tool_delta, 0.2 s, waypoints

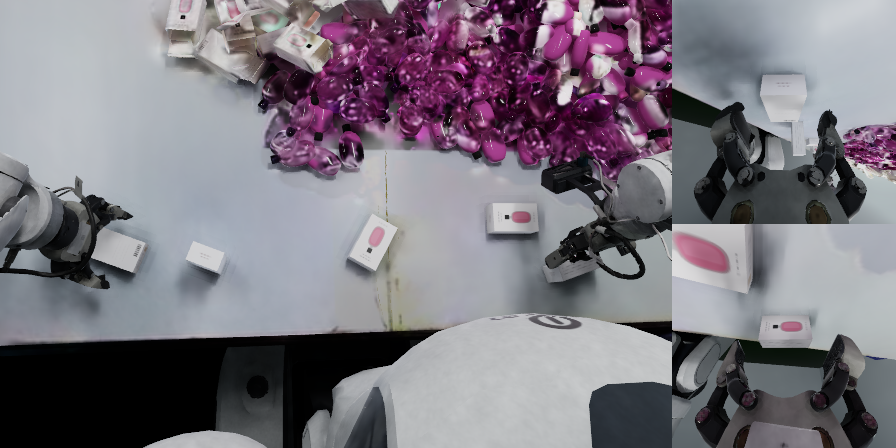R 514 796 89, 9 97 -23, 94 -1 33, 114. L -213 816 88, 32 94 -11, 33 0 94, 93. Camera 852, 14 98 16, 99 -14 0

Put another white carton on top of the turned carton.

R504499524500499500488 L505498515500500501488
